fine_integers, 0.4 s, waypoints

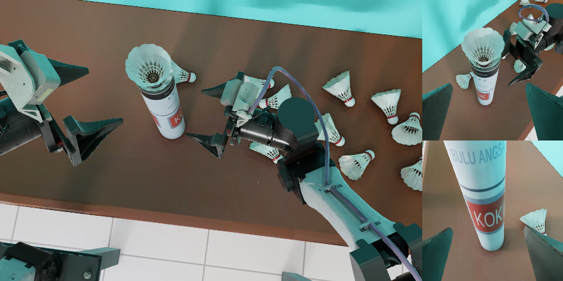R 333 30 172, 20 98 -9, 98 -21 -3, 87. L 279 155 398, 64 -72 -27, -74 -68 5, 87. Camera 121 -20 961, 20 3 -98, 13 -99 0
33257,2976,17166,-14450,-11366,-12862,8658,27883,15513,39766,19886,-8282,14752,8691

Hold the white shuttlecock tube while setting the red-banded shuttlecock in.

32693,2868,18475,-13900,-11677,-13063,8700,28121,16019,40805,19827,-8401,15151,8698
